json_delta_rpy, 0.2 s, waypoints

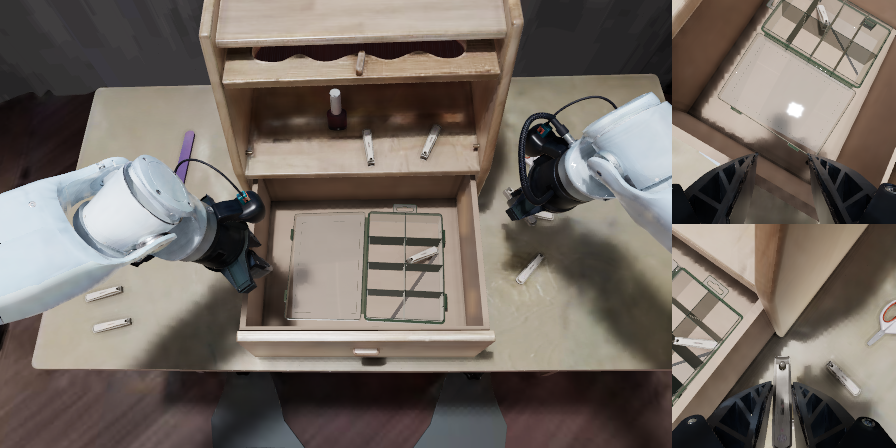R 488 -253 163, 21 24 -95, 61 -79 -6, 13. L 391 142 178, 13 -34 -93, -86 -50 6, 39. Camera 150 -9 867, 39 5 -92, 2 -100 -5

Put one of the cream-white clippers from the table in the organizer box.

{"right": {"position": {"x": -7.3, "y": 25.1, "z": 12.5}, "rotation": {"roll": 1.1, "pitch": -1.0, "yaw": 2.3}, "grip": 0.00}, "left": {"position": {"x": -8.2, "y": 34.6, "z": -2.9}, "rotation": {"roll": 1.1, "pitch": -0.2, "yaw": -1.0}}}
